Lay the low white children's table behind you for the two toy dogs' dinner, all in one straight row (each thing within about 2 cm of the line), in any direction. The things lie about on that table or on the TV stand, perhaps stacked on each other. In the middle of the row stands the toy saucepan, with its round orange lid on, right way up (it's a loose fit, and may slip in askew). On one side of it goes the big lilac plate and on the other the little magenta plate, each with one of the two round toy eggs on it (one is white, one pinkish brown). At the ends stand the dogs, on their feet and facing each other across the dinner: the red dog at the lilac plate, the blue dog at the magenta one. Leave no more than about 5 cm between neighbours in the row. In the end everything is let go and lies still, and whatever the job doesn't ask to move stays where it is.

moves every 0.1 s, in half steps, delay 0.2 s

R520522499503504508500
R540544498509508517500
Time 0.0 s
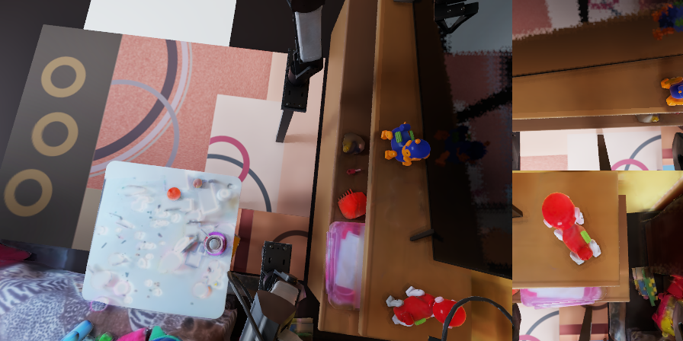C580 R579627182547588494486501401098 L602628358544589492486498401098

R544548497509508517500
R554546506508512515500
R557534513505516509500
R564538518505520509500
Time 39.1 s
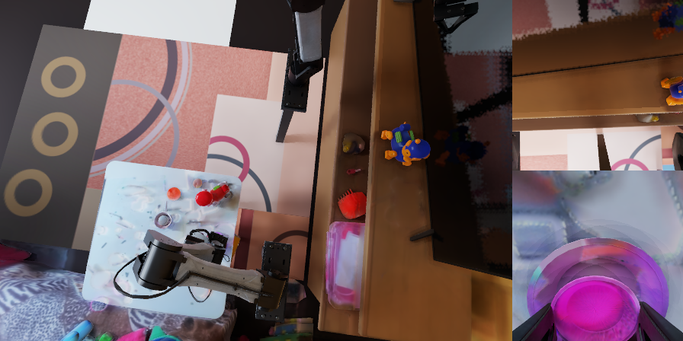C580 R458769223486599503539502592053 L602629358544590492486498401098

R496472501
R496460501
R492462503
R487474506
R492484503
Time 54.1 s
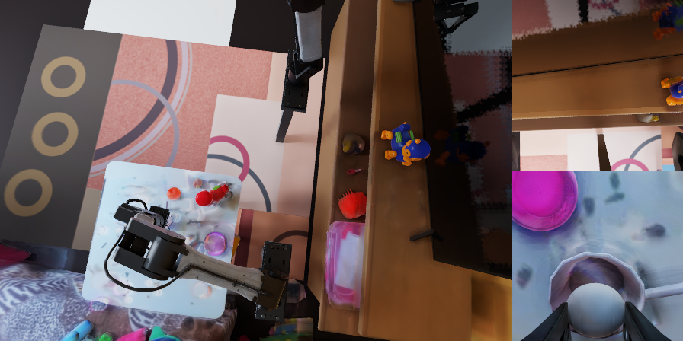C580 R406762247487599501525502597035 L602629358544590492486498401098

R508502499
R510506498
R504504499
hold
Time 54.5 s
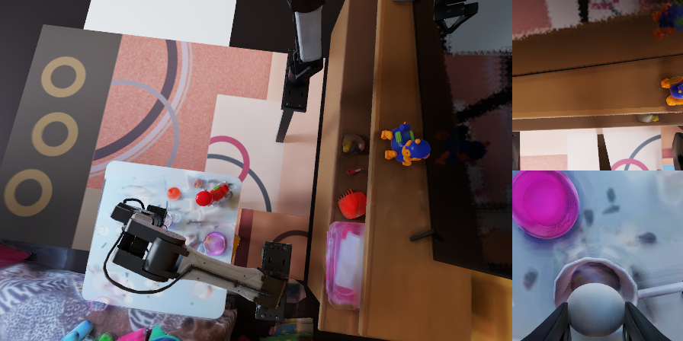C580 R406760247487599501525502597035 L602629358544590492486498401098

hold
R493508493499500496500
R485512484499500494500
R458516480499500496500
R439524473499500496500
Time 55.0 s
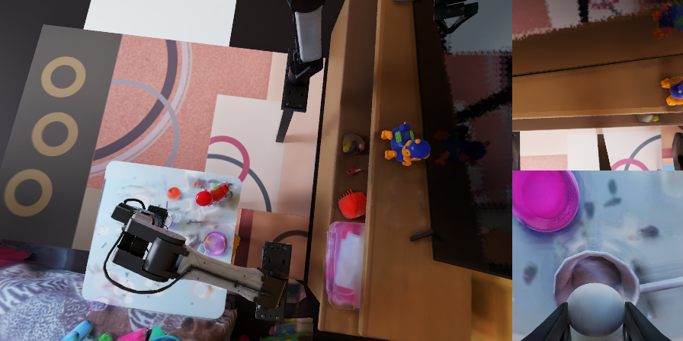C580 R406760246490599500526502597035 L602629358544590492486498401098

R440538467
R453546469499502494500
R466546477499502494500
R472540486502502498500
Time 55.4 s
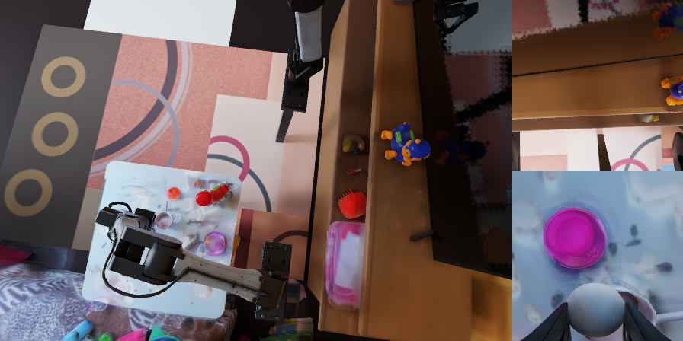C580 R395759243490599500524503597035 L602629358544590492486498401098

R475534494502502502500
R481532495
R487532494
R495540493502500498500
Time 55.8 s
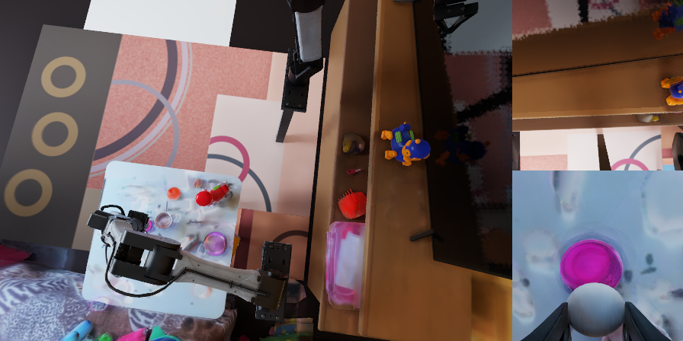C580 R389760242488599500525503597035 L602629358544590492486498401098

R501546492
R505548491
R499542492502500500500
R493536495502500502500
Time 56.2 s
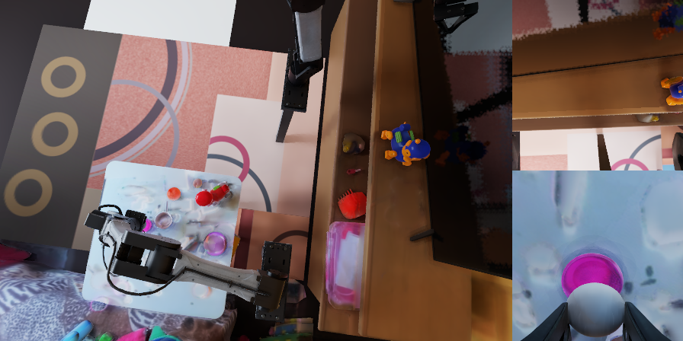C580 R387761243488599500525503597035 L602629358544590492486498401098

R495532495
R497532494
R501534492
R501534492
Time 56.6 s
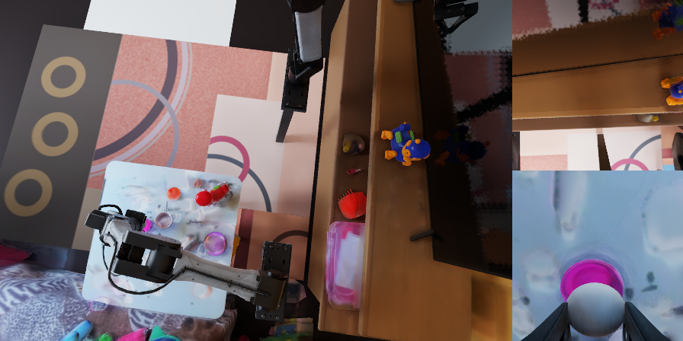C580 R387762243487599501526503597035 L602629358544590492486498401098

R501534492
R507528491
R503516495
R496504501
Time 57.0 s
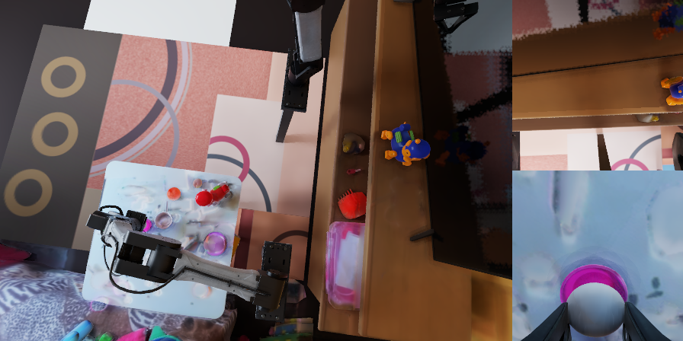C580 R387765242488599501525502597035 L602629358544590492486498401098

R494496503500500502520
R496498503500500502520
R500500502500500500512
hold
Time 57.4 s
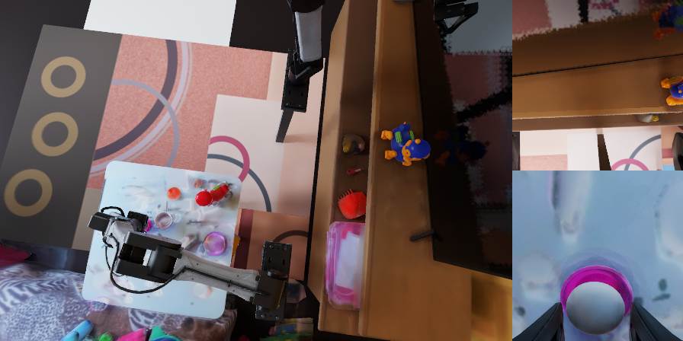C580 R387766242487599501525502597054 L602629358544590492486498401098

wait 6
R492478503500500502500
R484456504501500506500
R483440505501500506500
R483426507501500506500
R499428518503494504500
R515438530504486499500
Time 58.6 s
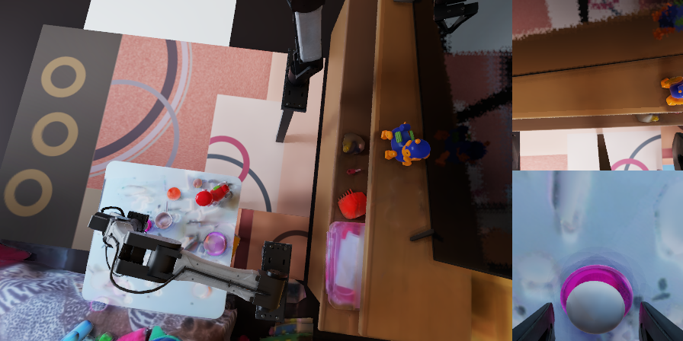C580 R387765242488599501525502597055 L602629358544590492486498401098

R529452546503474495540
R541464567505468491540
R546466576505462491522
R542464574505458493505
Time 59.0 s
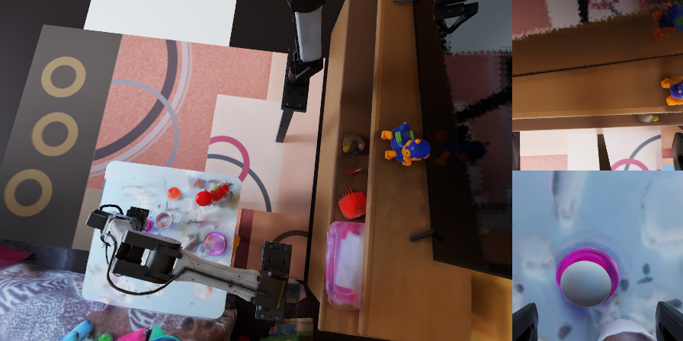C580 R391761246491600500518501598094 L602629358544590492486498401098

R543464568503454493500
R541462567503452495500
R543462566501452496500
R544464562501454496500
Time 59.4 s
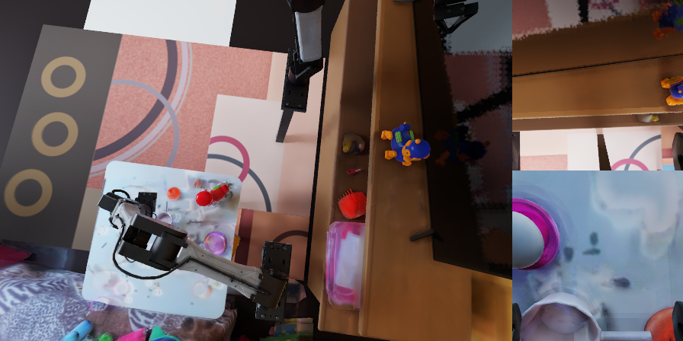C580 R400762256496600500500500600097 L602629358544590492486498401098

R527464546502462498500
R524468535500466498500
R523472529500470498500
R520474527498474500500
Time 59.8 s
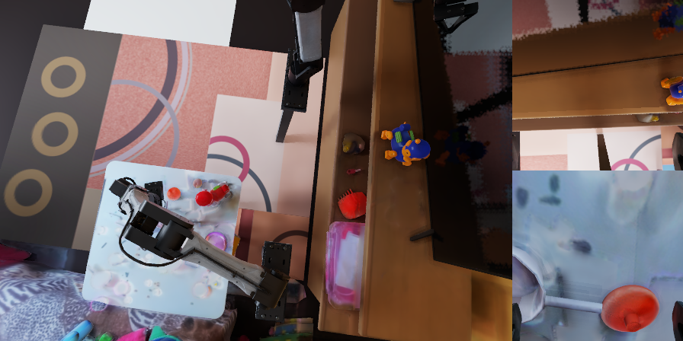C580 R407763264501600499483501598097 L602629358544590492486498401098

R522478527498478498500
R522480523498482498500
R515480520498484500500
R511482519500484502500
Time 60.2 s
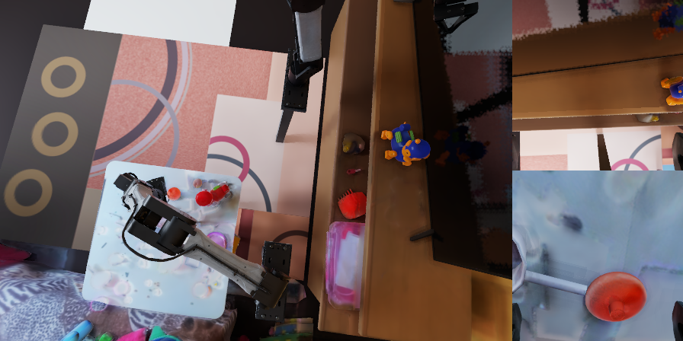C580 R410763267503600498473502596097 L602629358544590492486498401098

R511482519500486502500
R513484518498486500500
R513484520500488500500
R509484517500490500500
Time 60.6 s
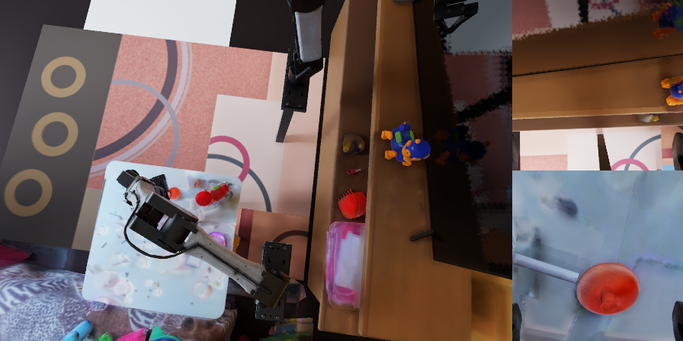C580 R412763269503600498467503594097 L602629358544590492486498401098

R504484512500494502500
R501484508
R503484506
R503484506
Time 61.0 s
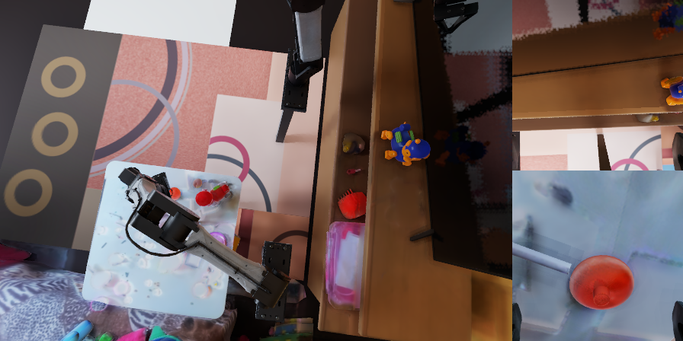C580 R413763270503600498464502593097 L602629358544590492486498401098

R503484506
R503484504
R499484504
R493482505
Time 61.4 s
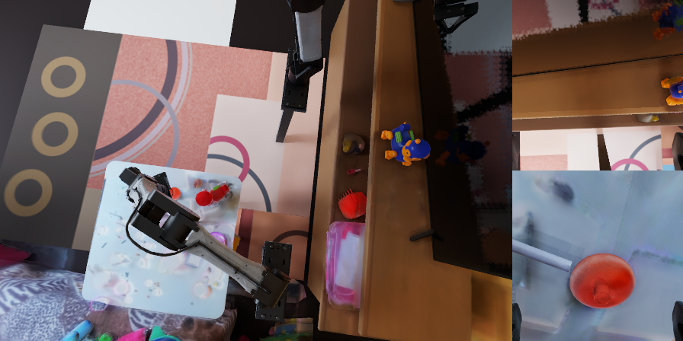C580 R414763270504600498464503593097 L602629358544590492486498401098

R489482506
R492488503
hold
R503504495
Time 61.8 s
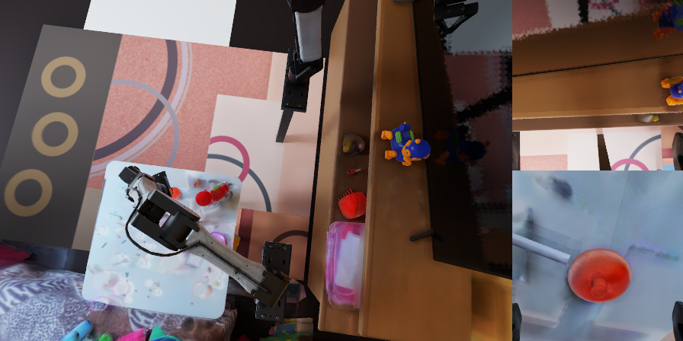C580 R413760271502600499463502593097 L602629358544590492486498401098

R503506495
R502504498
hold
hold
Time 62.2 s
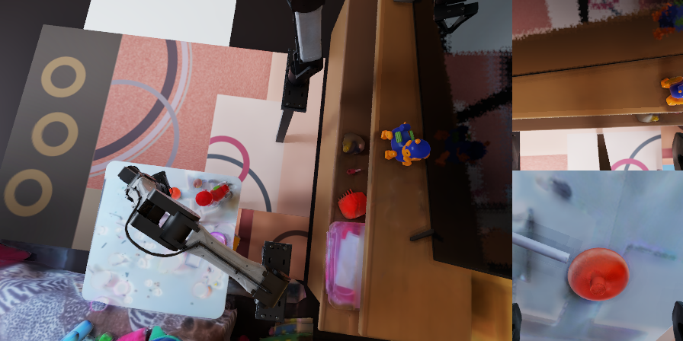C580 R413760271502600498463502593097 L602629358544590492486498401098

R510524496497500496495
R516542496497500494495
R519554495495500495492
R521556493495500495492
R523562490495498495492
R515562494497498496492
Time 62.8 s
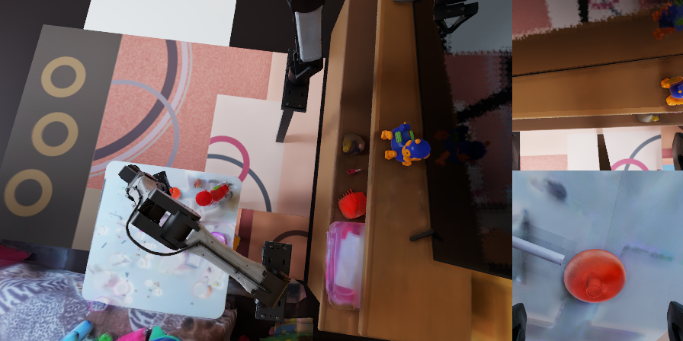C580 R414762272502600498464503593087 L602629358544590492486498401098

R507552495499498496492
R506548497500500498495
R504546497
R506544497
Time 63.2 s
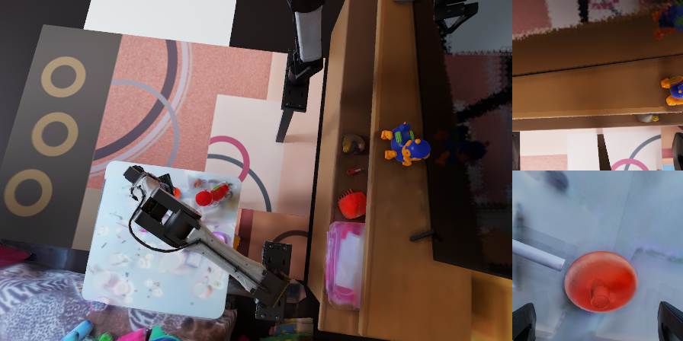C580 R415766272503600497463504593077 L602629358544590492486498401098

R507548495
R509550493
R509546493
R506540497500500498500
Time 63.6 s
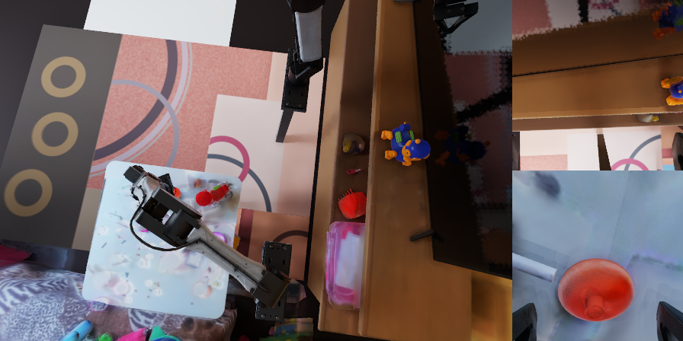C580 R414768272503600498463503593077 L602629358544590492486498401098

R500536500502500500500
R500532500
R506534497
R509536493
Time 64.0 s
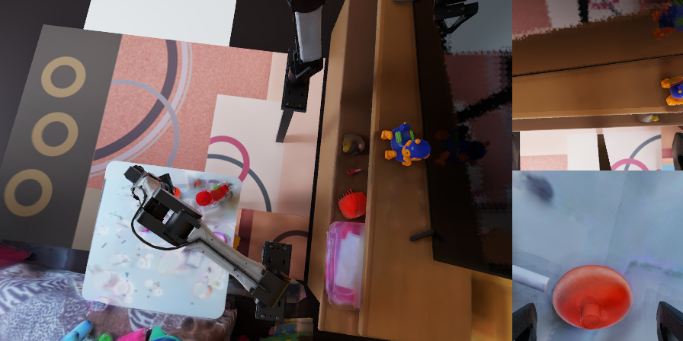C580 R413769273502600498463502593077 L602629358544590492486498401098

R509536493
R509536493
R509536493
R513530492497500496495
R507518495500500498495
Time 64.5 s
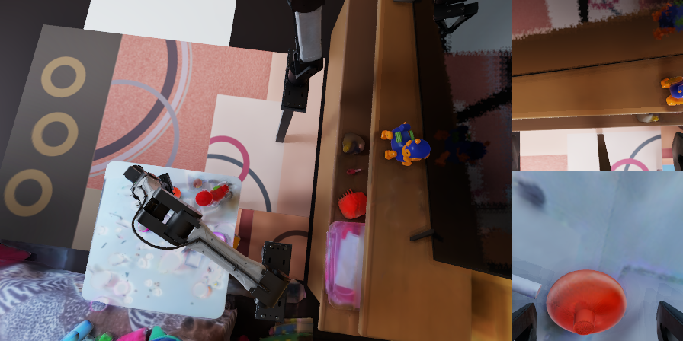C580 R413771273502600498463502593077 L602629358544590492486498401098

R500504500500500500492
R500502500500500500492
R500502500500500500492
R500502500500500500492
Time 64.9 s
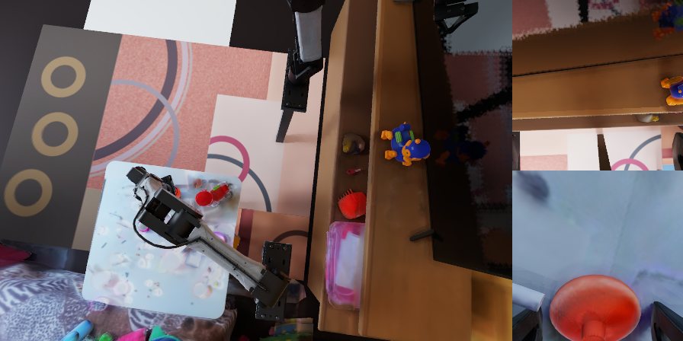C580 R414772272503600498463503593067 L602629358544590492486498401098

R500502500500500500492
R500502500500500500492
R500502500500500500492
R500502500500500500492
